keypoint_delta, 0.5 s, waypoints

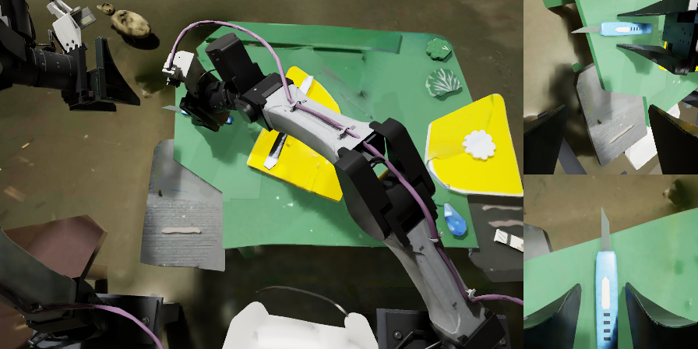R -153 705 373, -79 58 20, 24 0 97, 43. L -273 597 342, 62 73 29, 79 -59 -17, 78. Camera 723, -2 95 31, 100 2 0

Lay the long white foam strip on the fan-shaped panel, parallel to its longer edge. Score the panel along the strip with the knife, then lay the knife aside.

R500499502509498540488498456 L500500500468524507532476493
